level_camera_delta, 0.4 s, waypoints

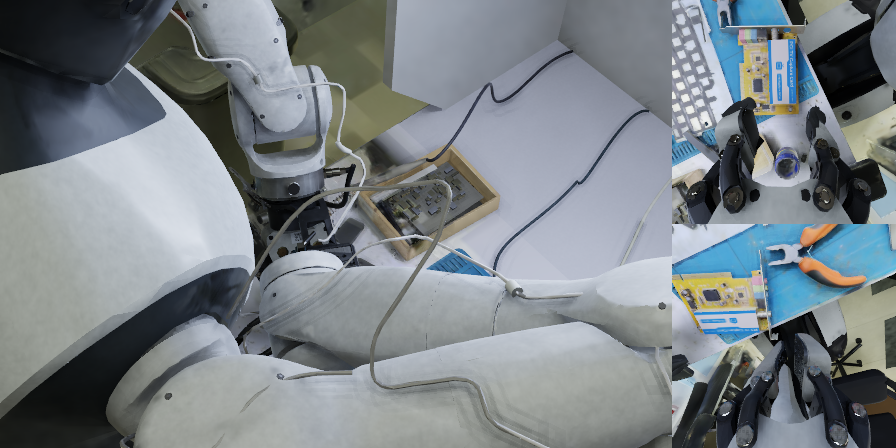R -1 1008 450, 9 100 3, 22 1 -98, 11. L -32 1020 598, 12 79 -60, -98 -2 -21, 51. Camera 1087, 0 81 58, 100 0 0

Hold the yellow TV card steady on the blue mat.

R500500499500500500501 L498489508500500500501
